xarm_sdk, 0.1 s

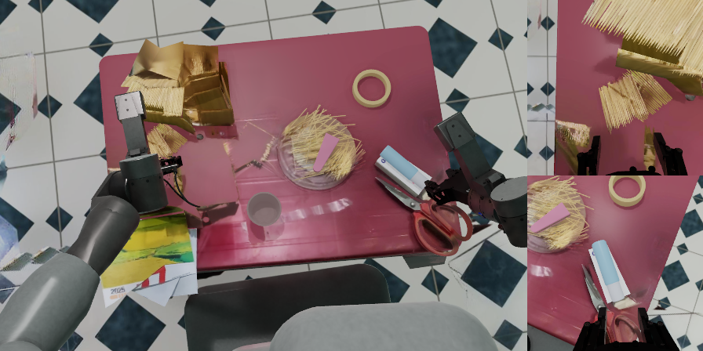R 316 -286 125, 40 15 -90, 35 -94 0, 37. L 438 228 39, 36 0 -93, 8 -100 3, 64. Camera 104 65 1286, 22 -3 -97, -14 -99 0
right.set_servo_cartesian([315.7, -286.4, 125.0, -179.9, -25.2, 20.4])
right.set_gripper_position(445)
left.set_servo_cartesian([437.8, 227.7, 39.1, 178.4, -20.8, 5.0])
left.set_gripper_position(778)

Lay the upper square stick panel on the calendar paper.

right.set_servo_cartesian([315.6, -286.5, 124.9, -179.8, -25.1, 20.3])
right.set_gripper_position(459)
left.set_servo_cartesian([455.6, 228.9, 40.1, 177.9, -20.7, 10.7])
left.set_gripper_position(783)
